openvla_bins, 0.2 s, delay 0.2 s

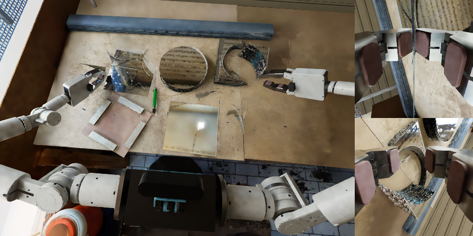R 486 -215 1009, -60 -27 76, -46 -65 -60, 51. L -467 -286 1159, 43 -61 67, -31 59 74, 15. Camera 1088, 1 -31 -95

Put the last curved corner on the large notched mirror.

128 128 128 128 128 128 127 144 132 131 121 128 131 39
